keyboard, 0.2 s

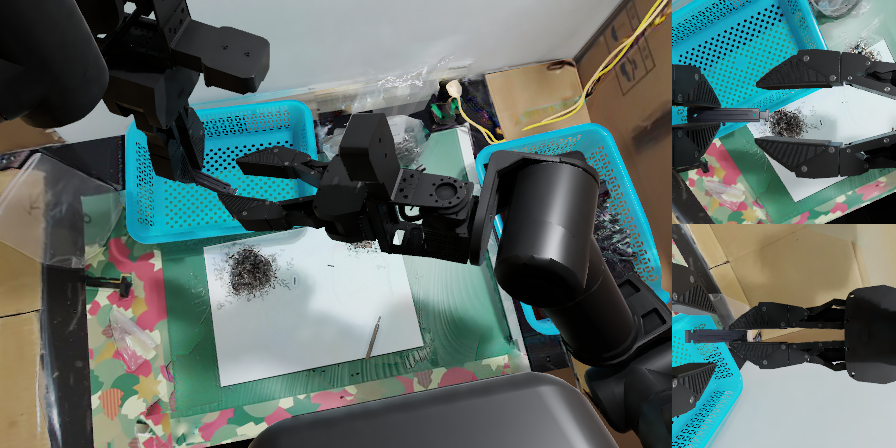R -115 568 203, -90 36 24, 33 22 92, 46. L -177 561 223, -4 98 -22, -32 -22 -92, 14. Camera 773, 0 97 26, 100 0 0

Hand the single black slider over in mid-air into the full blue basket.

R> a5 f2 x1 L> x14
